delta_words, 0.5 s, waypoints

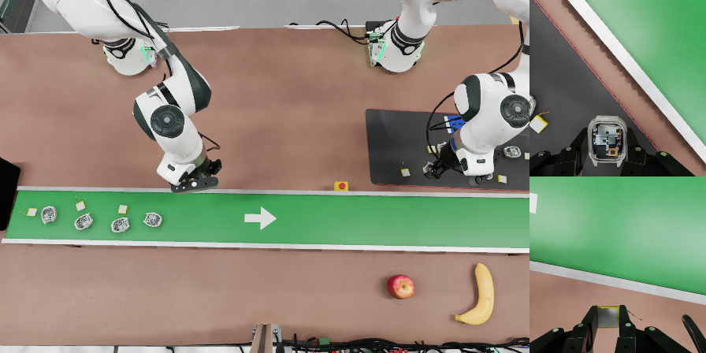R -201 916 323, 1 100 -1, -98 1 -20, 26. L 515 942 352, -1 100 0, -66 0 -75, 42. Camera 1055, -1 94 33, 100 2 0

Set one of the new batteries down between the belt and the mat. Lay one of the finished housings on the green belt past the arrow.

R right 85 down 7 away 23 cw 3 close 26 L left 3 up 12 near 46 cw 13 close 41
